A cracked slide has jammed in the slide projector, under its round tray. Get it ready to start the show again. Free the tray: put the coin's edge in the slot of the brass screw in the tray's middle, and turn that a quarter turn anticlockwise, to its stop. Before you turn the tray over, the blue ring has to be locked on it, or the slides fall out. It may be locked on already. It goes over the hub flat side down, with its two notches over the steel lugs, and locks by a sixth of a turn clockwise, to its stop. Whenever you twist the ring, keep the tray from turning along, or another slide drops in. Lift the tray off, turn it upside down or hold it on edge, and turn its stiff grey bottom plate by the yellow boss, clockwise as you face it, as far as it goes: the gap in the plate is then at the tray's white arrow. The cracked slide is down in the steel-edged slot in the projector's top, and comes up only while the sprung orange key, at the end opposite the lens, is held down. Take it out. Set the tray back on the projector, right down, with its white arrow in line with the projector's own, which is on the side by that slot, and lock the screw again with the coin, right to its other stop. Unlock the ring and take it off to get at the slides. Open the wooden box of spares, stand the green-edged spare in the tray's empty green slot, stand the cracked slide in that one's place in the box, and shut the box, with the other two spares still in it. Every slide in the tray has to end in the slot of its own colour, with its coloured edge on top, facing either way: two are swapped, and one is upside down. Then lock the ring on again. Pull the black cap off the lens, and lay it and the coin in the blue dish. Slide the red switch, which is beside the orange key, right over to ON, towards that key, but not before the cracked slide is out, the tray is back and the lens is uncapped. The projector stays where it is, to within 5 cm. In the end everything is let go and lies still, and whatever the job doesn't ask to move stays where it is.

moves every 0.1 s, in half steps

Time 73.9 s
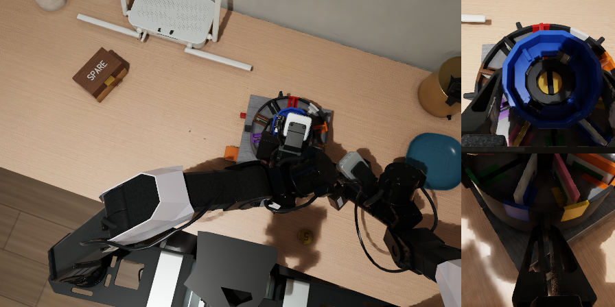C577 R544715296438550561570500572006 L529703312522556580597499474079

L499518496489500506490
L499518496497500505490
L499518496
L499516496
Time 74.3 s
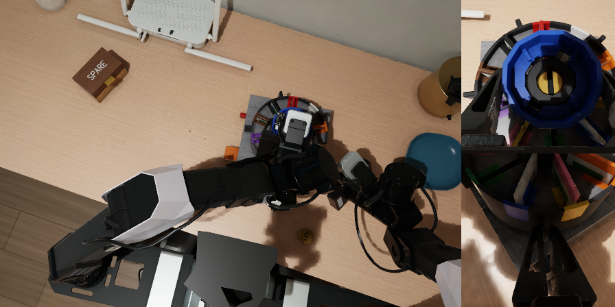C577 R544715296438550561570500572006 L529703312521558578597499475079

L499518496
L499516496
L499518496
L499516496
L499518496
L499518496
L499518496
L499518496
L499518496
L499516496
L499518496
L499512496
L499508496
L499498496
L499488496503500503490
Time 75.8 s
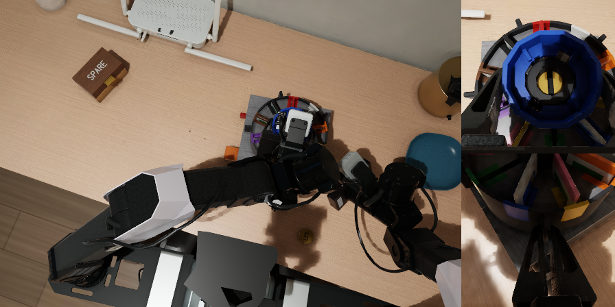C577 R544715296438550561570500572006 L529703312521559578597500474079

L499478494512500499490
L500468492519500494490
L499466488525500491490
L499468486526502488490
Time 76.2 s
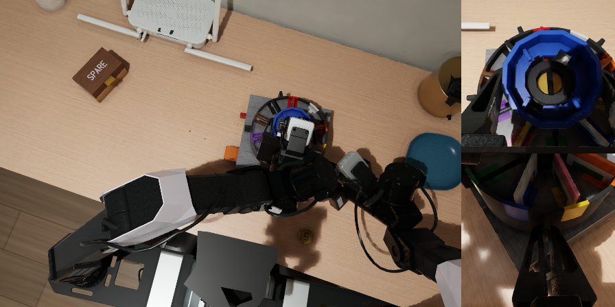C577 R544715296438550561570500572006 L529702312521549585596504474079

L499476486520502488490
L499482486514500489490
L497486488507500494490
L500486490
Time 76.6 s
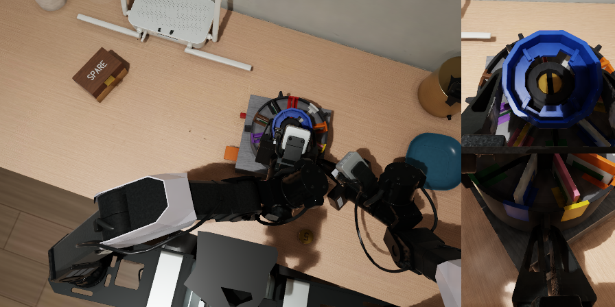C577 R544715296438550561570500572006 L529701312523542588597502474079

L500484492
L500484492
L502484489
L502484489
L500488492
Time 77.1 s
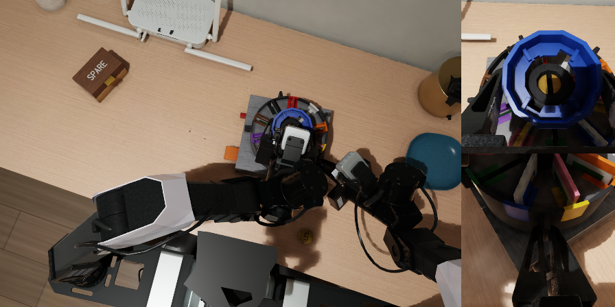C577 R544715296438550561570500572006 L529700311523541588597501474079

L501494496
hold
hold
hold
L498504498502500500490
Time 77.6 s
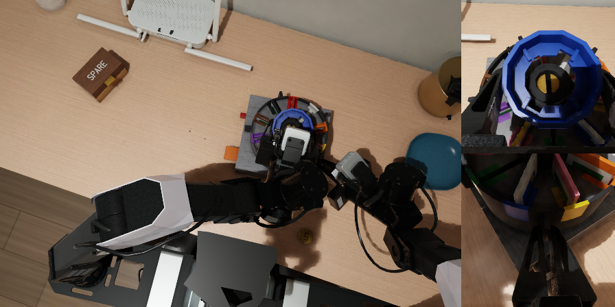C577 R544715296438550561570500572006 L529699311524541588597500474079

L496508499504498499490
L496514499
L500516500
L500512500
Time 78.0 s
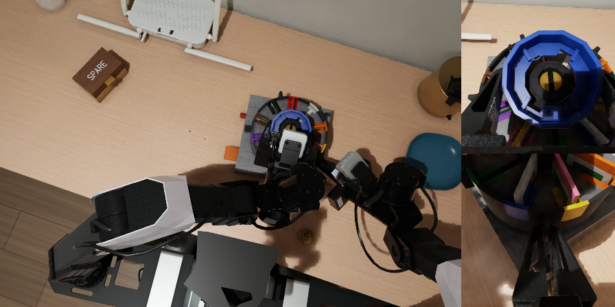C577 R544715296438550561570500572006 L528701311523539589597500475079

L500510502
L500510502
L501510506
L502508510
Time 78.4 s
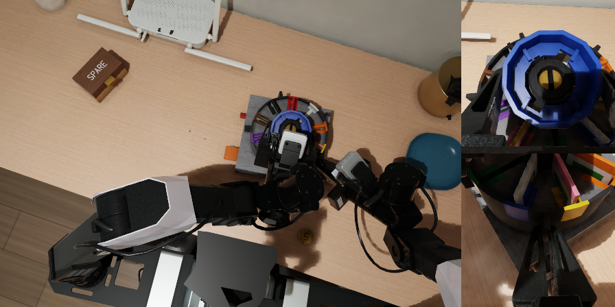C577 R544715296438550561570500572006 L529701311523539589597500475079

L504506511
L503506512
L502504510
L502504508
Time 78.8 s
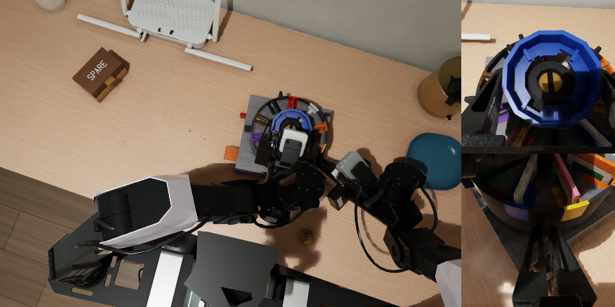C577 R544715296438550561570500572006 L529702312523539589597500475079

L501506506
L501506504
L501506504
L499506504
L501506504
L501504504
L499504504
L498504502
L498504502
L501504504
L501504504
L498504502
L501504504
L501506504
L501506506495500503490
L501508506491500504490
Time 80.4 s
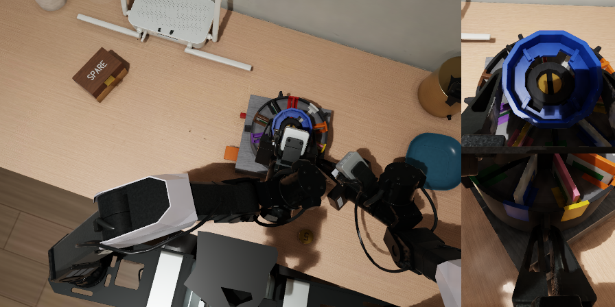C577 R544715296438550561570500572006 L529702312523541588597501474079

L502510508486500503490
L500512508484498503490
L499514504483498506490
L498518502483498506490
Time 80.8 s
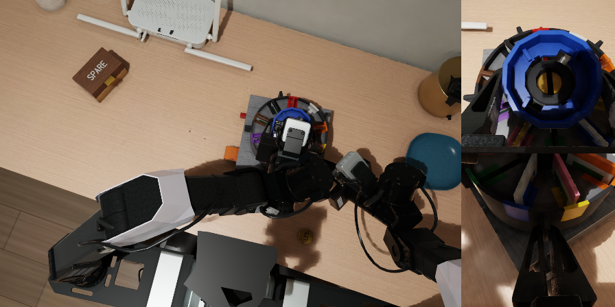C577 R544715296438550561570500572006 L529702312522551583597499474079

L498518500483500508490
L500518498483500508490
L500518498489500506490
L499518496497500505490
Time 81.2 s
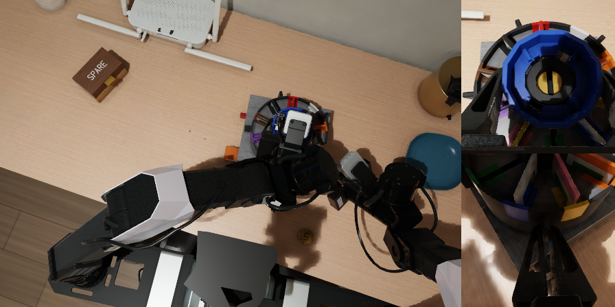C577 R544715296438550561570500572006 L529703312522558579597499474079

L499516496
L497516497
L497518497
L497516497
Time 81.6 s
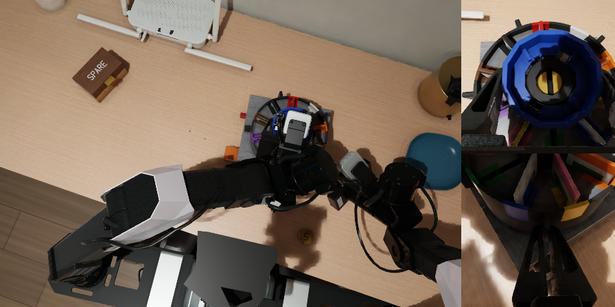C577 R544715296438550561570500572006 L529703312522558579597498474079

L497516497
L499516496
L499516496
L499516496
L499516496
L499516496
L499516496
L499516496
L499516496
L499512496
L499508496
L499496496
L499486496503500503490
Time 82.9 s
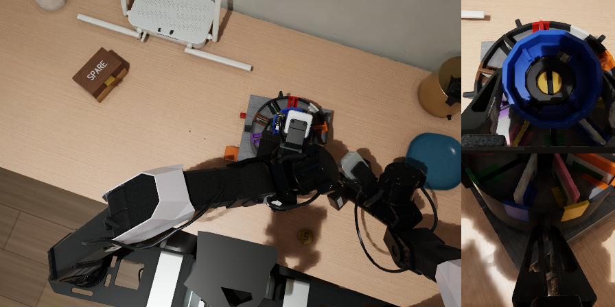C577 R544715296438550561570500572006 L529703312521558578597500474079

L499476494510500500490
L500466492519500494490
L500466490525500491490
L499466488526500488490
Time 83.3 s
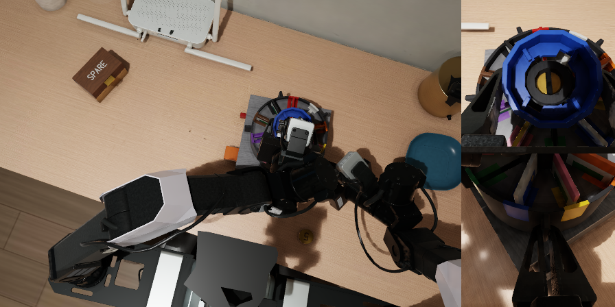C577 R544715296438550561570500572006 L529702312521549585597503474079

L497474488520500488490
L497480488514500489490
L496482493509500492490
L498482492503500495490
